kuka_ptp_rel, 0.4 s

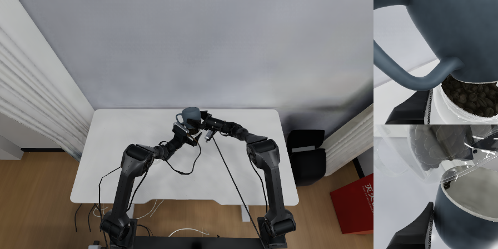R joints 15 139 -89 -62 -63 -113, 499 6 260, 39 92 -5, -78 36 50, 93. L joints -24 136 -68 18 -52 -8, 477 6 178, 73 -64 -25, -65 -76 4, 97. Camera -90 18 1178, 51 2 -86, -1 -100 -2

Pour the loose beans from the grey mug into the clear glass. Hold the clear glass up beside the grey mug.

R: PTP_REL {A1 -0.28, A2 1.19, A3 -2.32, A4 -0.64, A5 0.20, A6 1.21}
R: GRIP(51.3)
L: GRIP(56.4)
